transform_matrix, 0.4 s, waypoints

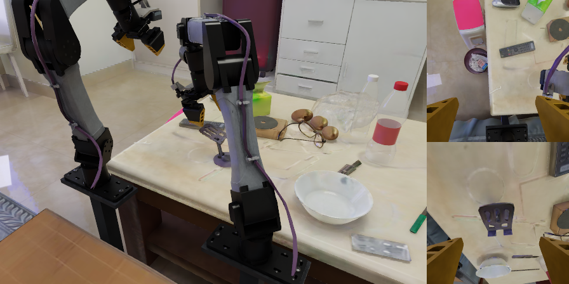R 281 45 136, 8 -18 -98, 99 -10 10, 93. L 277 268 298, 46 -2 -89, -3 -100 1, 93. Camera -417 -381 527, 74 44 -51, 51 -86 0
right matrix: 0.120 0.989 0.084 0.281 0.978 -0.103 -0.183 0.045 -0.172 0.104 -0.980 0.136; gripper: 0.093
left matrix: 0.889 -0.029 0.457 0.277 -0.022 -1.000 -0.020 0.268 0.457 0.008 -0.889 0.298; gripper: 0.093

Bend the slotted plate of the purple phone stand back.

right matrix: 0.053 0.997 0.064 0.270 0.974 -0.037 -0.224 0.047 -0.221 0.074 -0.972 0.132
